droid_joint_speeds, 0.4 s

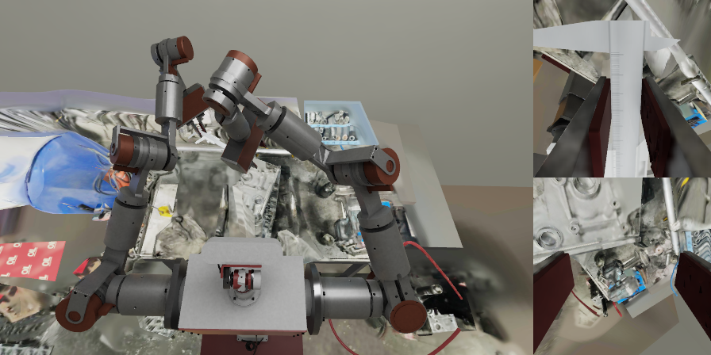R joints 42 112 32 -38 81 134 -6, 358 -20 613, 27 -23 -93, 86 -37 35, 60. L joints -44 110 132 -33 118 121 -47, 567 196 461, -19 -28 -94, 69 -72 7, 16. Camera -116 -35 1268, 52 -1 -85, 1 -100 2

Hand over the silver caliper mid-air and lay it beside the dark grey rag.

[0.00, 0.00, 0.00, 0.00, 0.00, 0.00, 0.00, 0.29, -0.07, 0.04, -0.62, -0.93, 0.57, -0.24, 0.81, 1.00]
